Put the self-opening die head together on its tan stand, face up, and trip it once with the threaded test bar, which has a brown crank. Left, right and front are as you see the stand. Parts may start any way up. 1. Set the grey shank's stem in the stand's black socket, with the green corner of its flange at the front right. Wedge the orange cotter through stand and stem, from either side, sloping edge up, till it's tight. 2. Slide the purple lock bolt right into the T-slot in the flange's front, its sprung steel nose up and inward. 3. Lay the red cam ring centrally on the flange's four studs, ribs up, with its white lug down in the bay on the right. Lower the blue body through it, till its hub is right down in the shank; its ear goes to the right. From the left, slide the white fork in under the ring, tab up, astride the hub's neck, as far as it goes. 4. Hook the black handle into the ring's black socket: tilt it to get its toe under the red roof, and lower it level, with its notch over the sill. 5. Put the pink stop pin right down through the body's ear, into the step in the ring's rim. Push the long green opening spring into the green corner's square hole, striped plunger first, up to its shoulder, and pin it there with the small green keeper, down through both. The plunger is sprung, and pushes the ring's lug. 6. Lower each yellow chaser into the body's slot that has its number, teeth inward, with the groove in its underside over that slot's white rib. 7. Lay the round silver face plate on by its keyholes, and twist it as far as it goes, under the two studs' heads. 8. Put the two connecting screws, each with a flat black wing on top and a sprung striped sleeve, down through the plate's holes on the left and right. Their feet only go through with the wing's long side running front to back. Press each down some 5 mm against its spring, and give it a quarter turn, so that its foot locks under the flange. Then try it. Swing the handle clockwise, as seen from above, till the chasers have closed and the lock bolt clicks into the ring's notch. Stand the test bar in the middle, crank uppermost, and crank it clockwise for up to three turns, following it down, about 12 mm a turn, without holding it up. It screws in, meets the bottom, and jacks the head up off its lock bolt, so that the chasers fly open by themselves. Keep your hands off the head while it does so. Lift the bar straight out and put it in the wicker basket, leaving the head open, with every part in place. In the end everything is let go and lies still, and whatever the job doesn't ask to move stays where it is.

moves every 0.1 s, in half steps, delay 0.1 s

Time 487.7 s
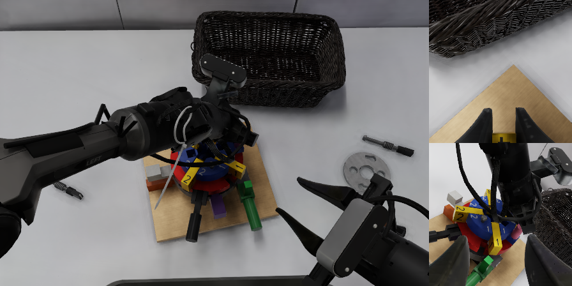C561 R524614297434534568556462574039 L507650347531579553587500450013

L503504500
L504504498
L504504498
L504504498
L504504498
L504504498
L503504500
L503504500
L504504498
L504504501
L504504501
L504506501
L504506501
L504506501
L504506501
L504506501
L504504501
L504504501
L504504501
L504504501
L504504501
L503504503
L504504501
L503504500
L504504501
L503504503
R514496518500508500540 L504504501500500500514
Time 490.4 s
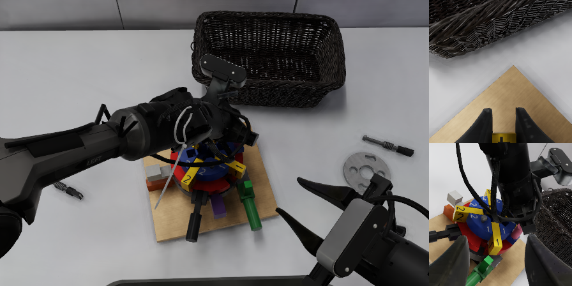C561 R524614297434534568556462574039 L508650347531579553587499450013

R529490537500518497540 L503504500500502500512
R547486553498528493540 L498496493499502501510
R554478560497534492527 L491484483
R541480545497526494514 L491484483
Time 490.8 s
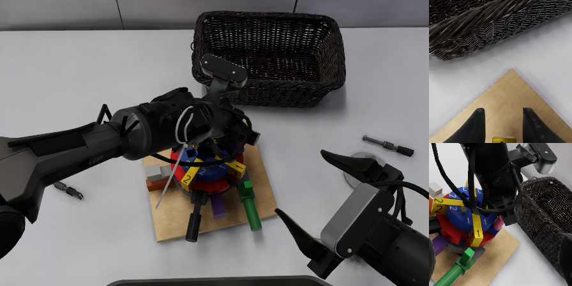C561 R531613304446537576565460565097 L508650347531579553587498451024

R545498546492526488500 L481464470499500501500
R549514550486528482500 L472444459
R549524550483528480500 L464424454498494496500
R542528543482524481500 L458414454498488490500
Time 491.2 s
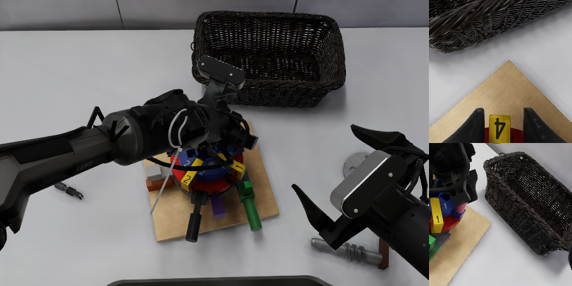C561 R538615311460545580570459558098 L506645342531580552587498451024

R537530536482520481500 L455408457499484486500
R523520526488514486500 L466428469501488487500
R522522523487512488500 L464430468499486486500
R525524523484514488500 L460430461498486485500
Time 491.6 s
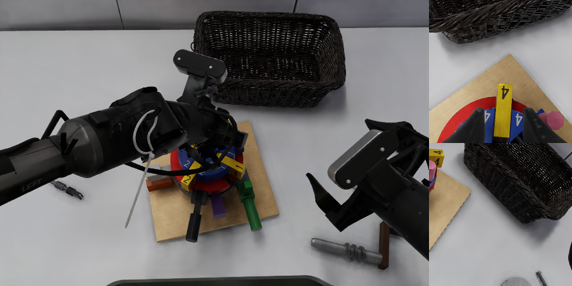C561 R544620315473555579572457555098 L501635336533578554590491458024

R530530527481514485500 L452420454498482482500
R524524521485512489500 L458432462498486485500
R524526521484510491500 L455436460498486485500
R527530521481512491500 L451436453498486482500
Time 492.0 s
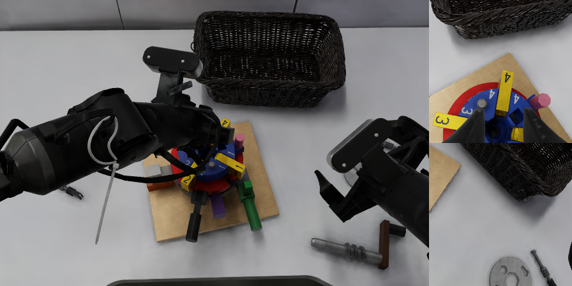C561 R549626318483565574573458554098 L495625330536575555592480467024

R530534524478512491500 L445432445498482479500
R522526517483510492500 L457442455498486482500
R523530516481510494500 L454446453495486482500
R526536518478510494500 L448448447496486480500
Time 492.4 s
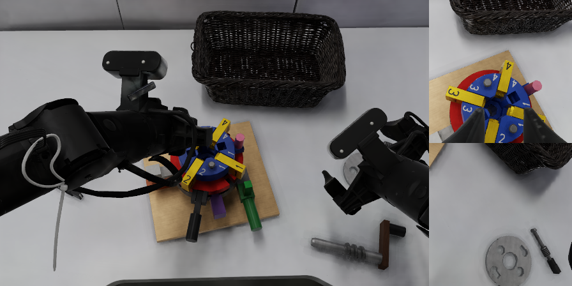C561 R554632321492574566574460554098 L489617322539572557592470476024

R532540521476512494500 L440446438495484479500
R521528516481508497500 L455458454496488483500
R528536517477510498500 L452464451495488482500
R536546519470512500500 L446466446495488479500
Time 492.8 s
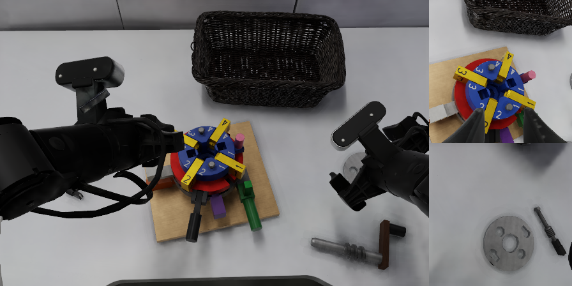C561 R559639323497583556576465555098 L482611315542569558590459484024

R533540517474510498500 L454470453496490483500
R535546515472512504500 L458474457496490486500
R541552518469514507500 L461478460495492488500
R532540518476510508500 L467484468498494490500
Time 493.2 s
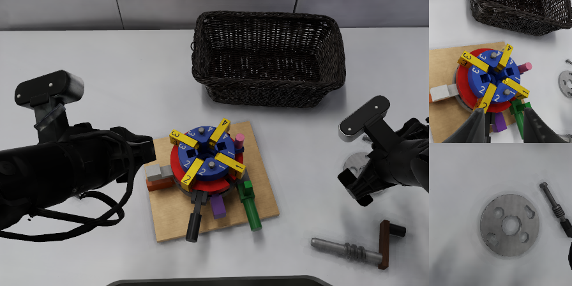C561 R565646324500590543580474554098 L477608309545568559587451490024

R528538517478510512500 L476486481
R528534517481510512500 L485490489
R528534517481510512500 L488490492
R523530516485508514500 L488490492
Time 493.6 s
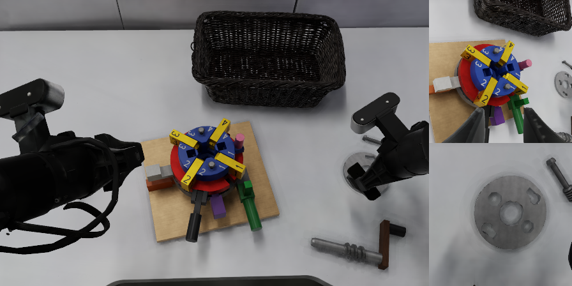C561 R570653326496595530585487552098 L476607307545567559586449492024

R520524513489508512500 L490490493
R518518513492506509500 L488492495
R515514513493506507500 L488492495
R511508512495504506500 L488492495
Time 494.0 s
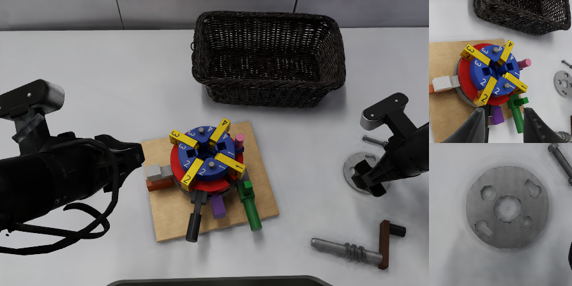C561 R573656327492596525587494549098 L476608307545567559586449492024

R511508512497504506500 L488490495
R511510512497504506500 L488490495
R513510512496504507500 L488490495
R512510514497504506500 L488490495
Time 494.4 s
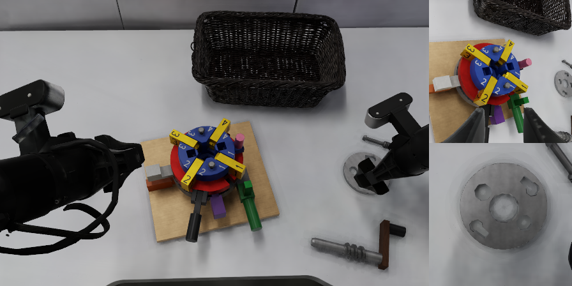C561 R574658327490597523588498548098 L476608307545567559586449492024

R508506512 L488490495
R503502508 L490492496
R503500508 L494496497
R503498508 L496496499
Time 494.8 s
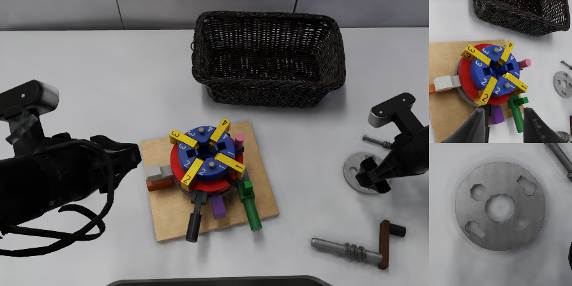C561 R575659327489597522588499548098 L475607306546566559585449492024

R502498510 L496496499
R500500508 L496496499
R502500507 L496496499
R502500507 L496496499
R502500507 L496496499
R502500507 L497496500
R502500507
R502498507
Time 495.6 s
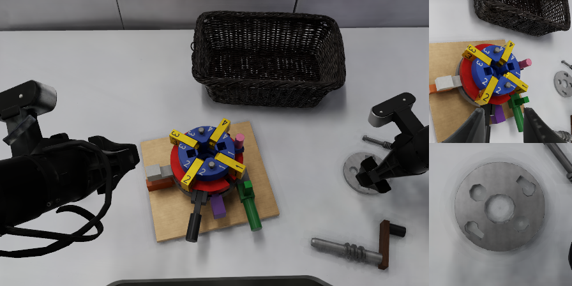C561 R575659328488597522588500547098 L474607306545566559586449491024

R502498507
R502500504
hold
hold
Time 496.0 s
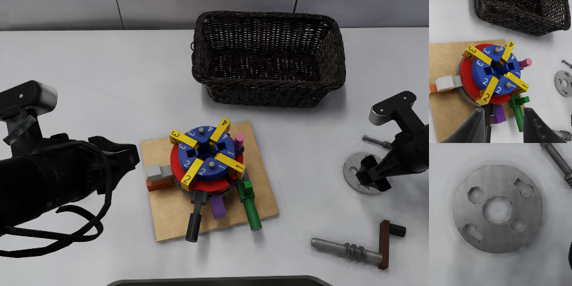C561 R575659328488597522588500547098 L474607306545567559586450491024

R496522510
R492540517501502501500
R492538517
R492536515
R493536507503502500500
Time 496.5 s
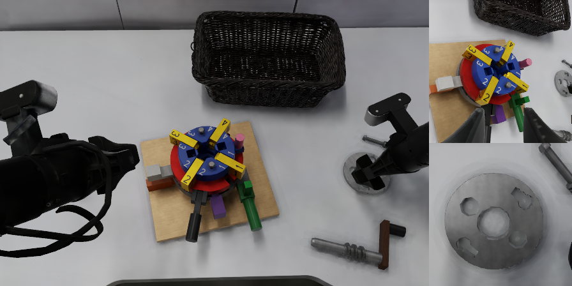C561 R575664331488596524589500545098 L474606306545566559586449491024

R492538506
R493532505
R494526503
R494522500
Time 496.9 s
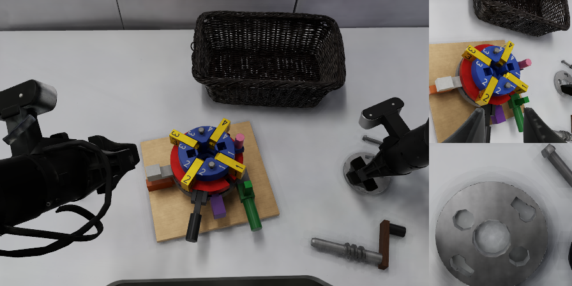C561 R574669333488596524590500544098 L474606306546566559586449491024

R494522500
R493518499
R493518499
R494518497
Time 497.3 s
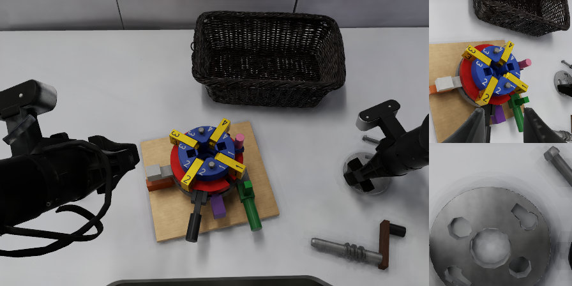C561 R574671333488596524590500544098 L474606306546566559586449491024

R494518497
R496512496
R496508496
R496506496
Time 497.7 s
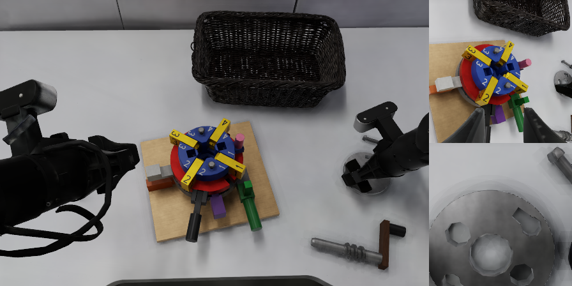C561 R574673334488596524590500544098 L474606306546566559586449491024

R497506494
R496504496
R497504494
R497504494
R497504494
R497504494
R497504494
R496504496
R497502497
hold
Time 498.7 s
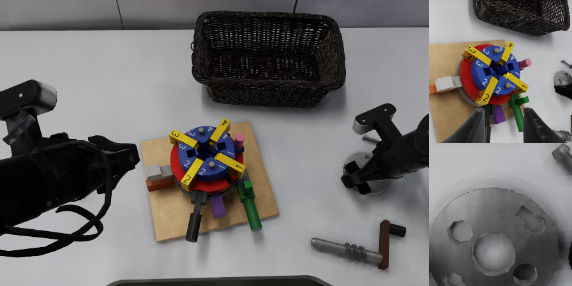C561 R573673333488596524589500545098 L474606306546566559586449491024

hold
hold
R500500500500502500460
R500500500500502500460
R500500500500502500460
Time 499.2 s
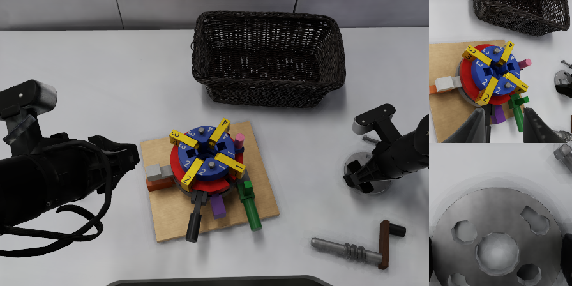C561 R573673333488596524589499545085 L474606306546566559586449491024

R500500500500500500460
R500500500500500500460
R500486500
R500474500
R493448505
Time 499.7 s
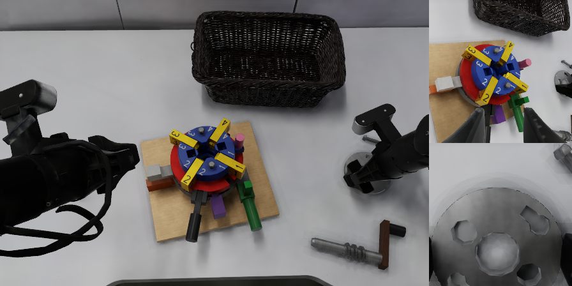C561 R573673333488596524590500545085 L474606306546566559586449491024

R486424509501496501490
R458408529506484500490
R431404543508474500490
R406406547510468501490
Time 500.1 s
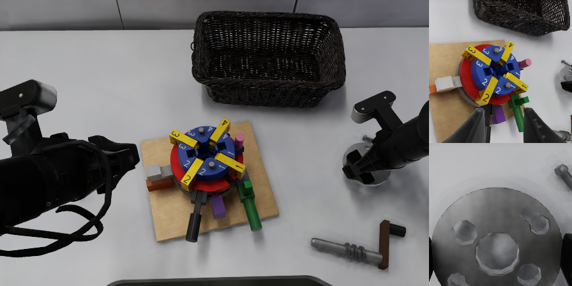C561 R567662336486596524586500551085 L474606306546566559586449491024

R395408545509466502490
R388410534509466502490
R388412526509466502490
R386416513509466502490
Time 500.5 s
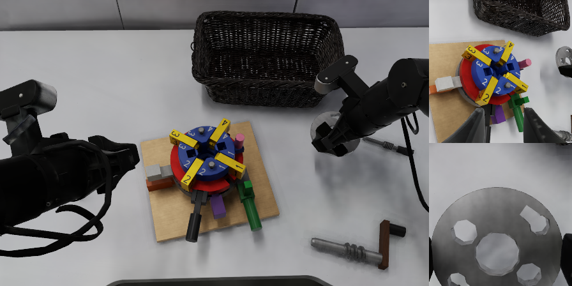C561 R549648342479594526574498567085 L474606306546566559586449491024

R386418504507466501490
R399428495506472500490
R415438490504476501490
R424446488503478500490
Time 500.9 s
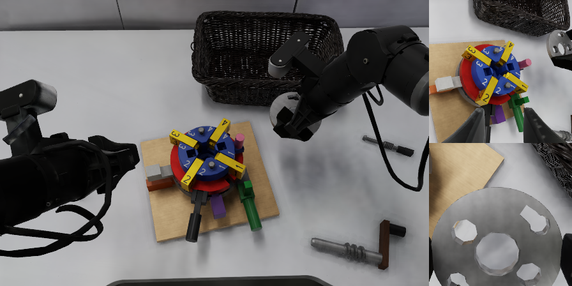C561 R529637342473593524560497580085 L474606306546566559586449491024

R450460493503484500490
R447462487503484500490
R441462482501482499490
R428458478501480499490
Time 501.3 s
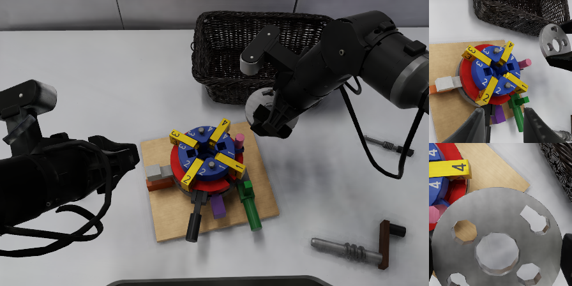C561 R521633340471593522552496585085 L474606306546566559586449491024

R447466484501486499490
R447480481500486497490
R441492476497482494490
R439496475497482494490
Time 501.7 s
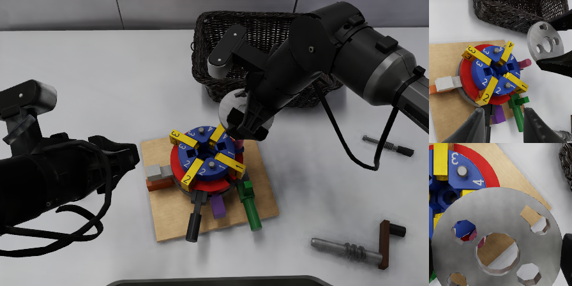C561 R510630336470594518543497590085 L474606306546566559586449491024

R445508474495484493490
R459516479495488493490
R467518483495492493490
R480508493497494494490
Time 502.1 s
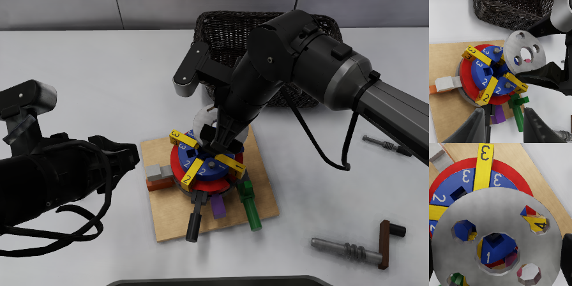C561 R502634331472595512535499594085 L474606306546566559586449491024

R486504495
R489502498500496497490
R487502496
R489502498500498497490
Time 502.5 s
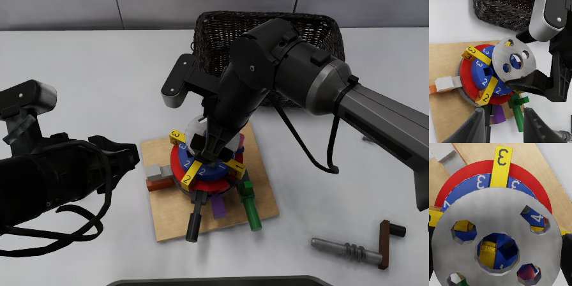C561 R499637330474596509533500594085 L474606306546566559586449491024

R493502502
R496502504
R497502506
R497506506504498501490
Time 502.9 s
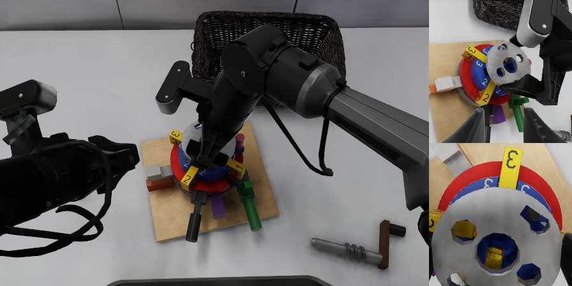C561 R498639329475596508532501595085 L474606306546566559586449491024

R497502506
R500500506
R500496506
R500494506
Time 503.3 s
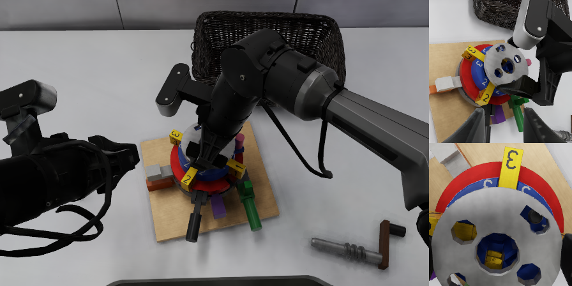C561 R498640329475596508532501595085 L474606306546566559586449491024

R500492506
R500492506
R500492506
R500492506
R500492506
R499492504
R499494504
R500494503
R500494503
R497498503
R494504500501502501490
R496504502
R497504500
hold
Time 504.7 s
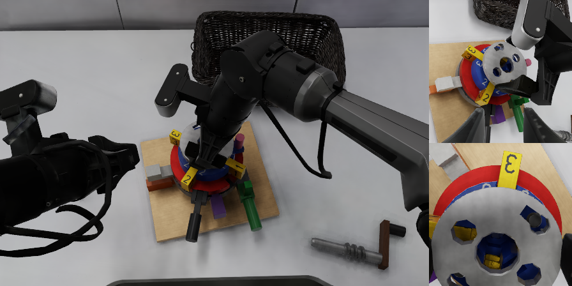C561 R498641330474596509532499595085 L474606306546566559586449491024

hold
hold
R501506499
R500512500
R500516500
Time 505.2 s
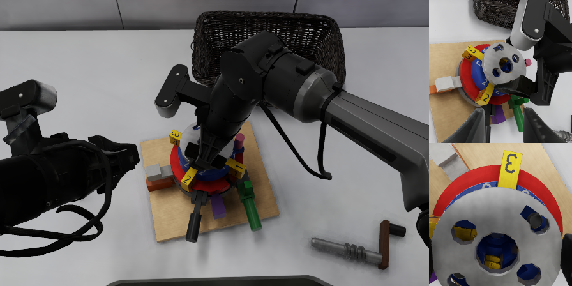C561 R498642330474596509532499595085 L474606306546566559586449491024

R500516500
R500512500
R500508500
hold
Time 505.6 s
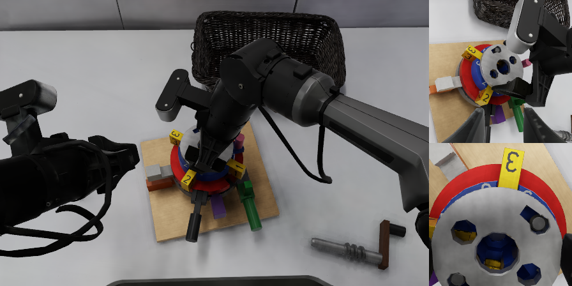C561 R498643330474596510532499595085 L474606306546566559586449491024

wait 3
R500506500
R500512500
R500514500
R500510500499508501490
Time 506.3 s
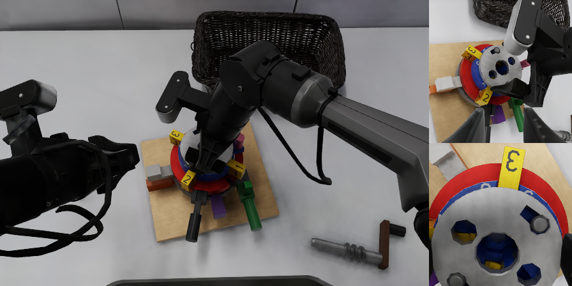C561 R498645330474596510532499595085 L474606306546566559586449491024

R501504501499516501490
R501504501499524501490
R501504499497528500490
R503504500499530499490
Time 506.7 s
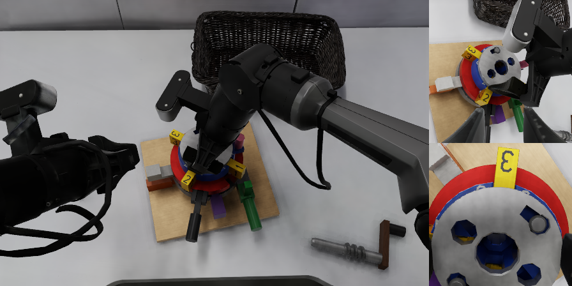C561 R498645330475596512541499591085 L474606306546566559586449491024

R501504499497532500490
R500504497499532501490
R499504499499532501490
R501502499499532501490
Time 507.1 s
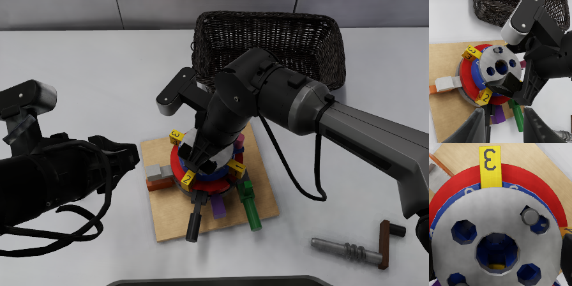C561 R498645330478596516558499582085 L474606306546566559586449491024

R501502499499530501490
R500502500499526501490
R501502499499522499490
R503502500499516499490
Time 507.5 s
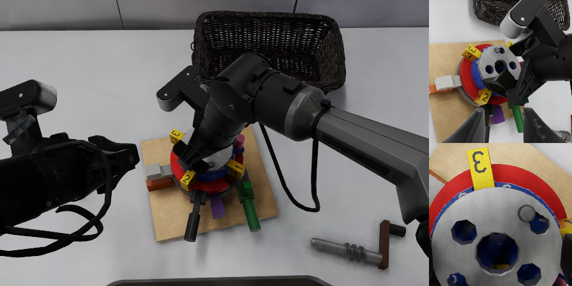C561 R498645330480596519566499575085 L474606306546566559586449491024

R503502500497512500490
R501502499497508500490
R503502500497508500490
R504502498497508500490
R504502498497508500490
R503502500497508500490
R503502500497508500490
R503502500497508500490
R503502500497508500490
R504502498497508500490
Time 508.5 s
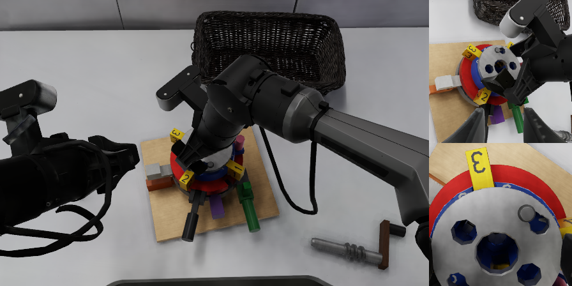C561 R498645330480596520568499574085 L474606306546566559586449491024

R501502499497508500490
R501502499
hold
hold
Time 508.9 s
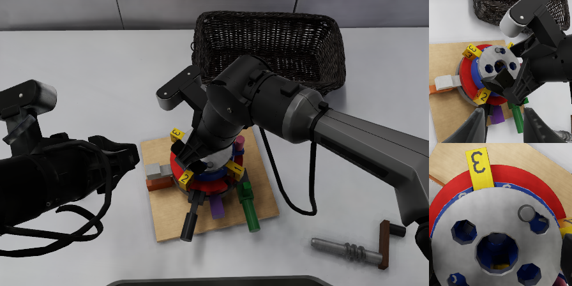C561 R498645330480596520569499573085 L474606306546566559586449491024

R503502500497504500515 L491514513494492503500
R503502500497504500515 L484528526490484508500
R506490497497502500513 L474548541485474511500
R507478493 L470564548481468512500
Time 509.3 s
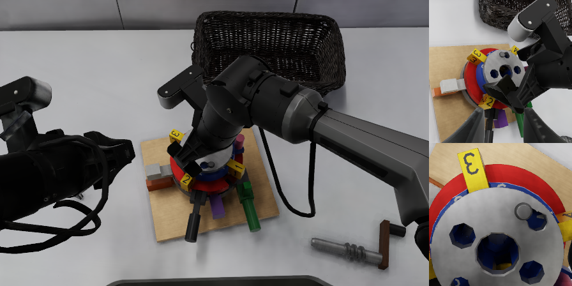C561 R498645330481596519572500569099 L472609310539570560587451500024

R505478494501494499500 L474554538484474512500
R515460495503494500500 L468558538484472512500
R525444499504496501500 L461562540482470514500
R525442499 L464556537484472512500
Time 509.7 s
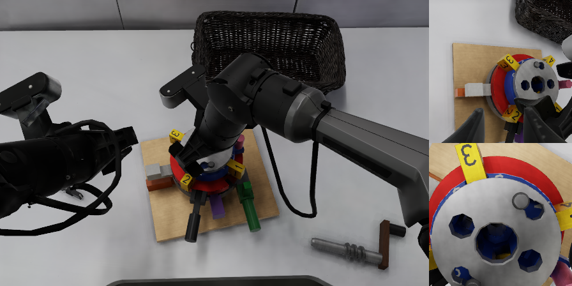C561 R499642329482597519572500569099 L468617316527577558588456516024

R546450506504500504500 L463556532484472512500
R566460514504506504500 L460554529485472511500
R583466518504510504500 L456558531484470512500
R560476511 L467542522489480509500
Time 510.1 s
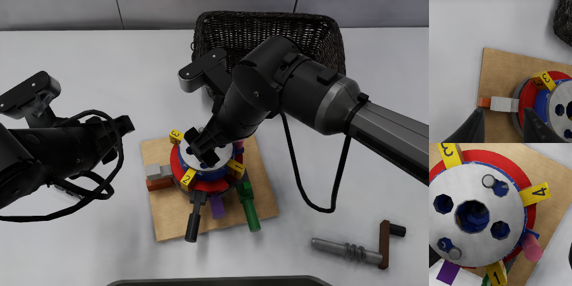C561 R508635331481596522577501563099 L462625321514583555587463533024

R560482508506504503500 L467542519491480510500
R570484509506506503500 L461544519488478511500
R581484509507508504500 L456554522486474512500
R569484511507506504500 L461546516488478511500
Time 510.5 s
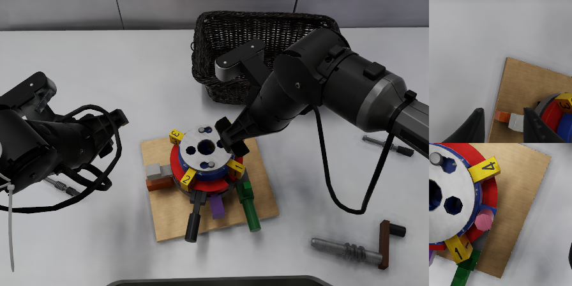C561 R520633332482595524583501556099 L457632324505586551583468545024

R567486506507506504500 L461546513488478511500
R571488502507508504500 L455548514486476512500
R582488499510510504500 L448554513485472514500
R567490501509506502500 L457544509488478511500
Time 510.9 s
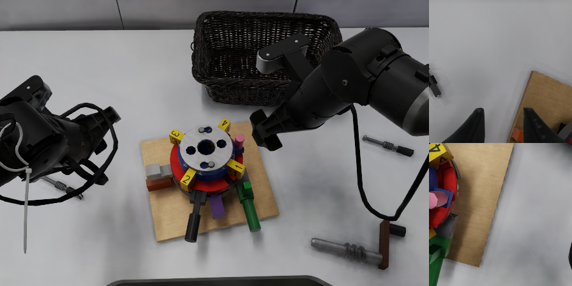C561 R532632333483595528588502548099 L451638326495589545578475557024

R568490497509508502500 L455544508488476511500
R572492492509510502500 L451548507486474512500
R584494487510512504500 L442556507485470514500
R559494491510506501500 L456540504489478509500
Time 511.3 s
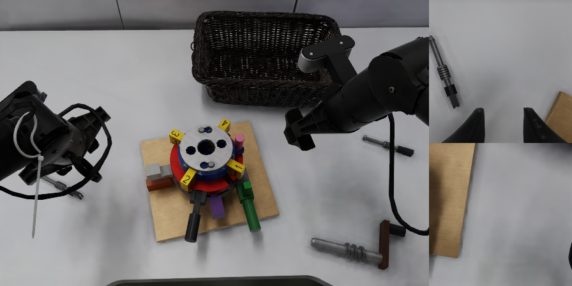C561 R544631331484594532592503538099 L445645328485591538571482569024

R556496489510506501500 L449544500488476511500
R556498486510506501500 L445548499486474512500
R557498484508508500500 L443550497485474514500
R547498486508504500500 L447546493486476512500
